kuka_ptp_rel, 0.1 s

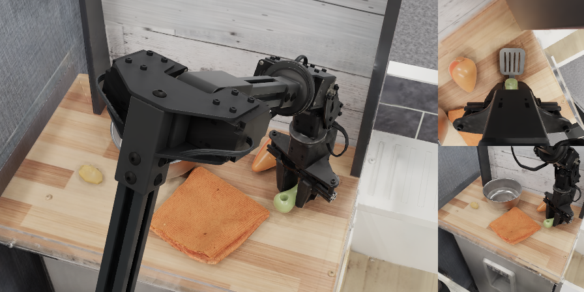R joints -14 25 12 -1 55 16, 335 -84 27, -5 1 -100, -51 -86 2, 18. Camera -170 -163 684, 62 21 -76, 32 -95 0

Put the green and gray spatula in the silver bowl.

PTP_REL {A1 2.34, A2 -1.38, A3 0.42, A4 -0.29, A5 1.79, A6 2.59}
GRIP(5.4)
